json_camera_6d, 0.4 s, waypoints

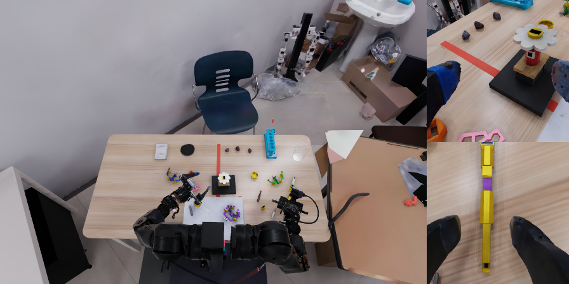R 380 295 1240, 26 -10 96, 92 32 -22, 38. L -48 187 1206, 76 -47 46, 63 71 -32, 80. Camera 1249, -2 -53 -85
{"right": {"position": [0.380, 0.295, 1.240], "rotation": [0.282, -0.944, -0.174, 0.922, 0.316, -0.222], "gripper": 0.038}, "left": {"position": [-0.048, 0.187, 1.206], "rotation": [0.172, -0.530, -0.831, 0.629, 0.708, -0.321], "gripper": 0.080}}

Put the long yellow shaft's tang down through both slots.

{"right": {"position": [0.386, 0.293, 1.268], "rotation": [0.284, -0.943, -0.172, 0.921, 0.318, -0.223], "gripper": 0.037}, "left": {"position": [-0.048, 0.187, 1.206], "rotation": [0.171, -0.529, -0.831, 0.628, 0.708, -0.322], "gripper": 0.080}}
